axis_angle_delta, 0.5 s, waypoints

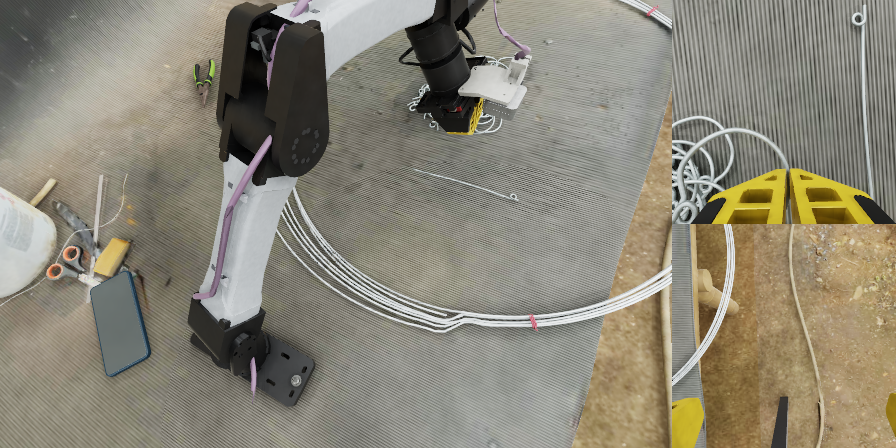R 276 -336 306, 46 0 -89, -1 -100 0, 94. L 448 134 56, -5 -36 -93, -100 6 3, 2. Camera 53 14 568, 29 40 -87, 47 -85 -24

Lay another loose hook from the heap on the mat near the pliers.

right position: 0.0 0.0 0.0
left position: -0.2 0.0 2.9; rotation: -0.35 -0.60 0.72 0.8; gripper: 0.0
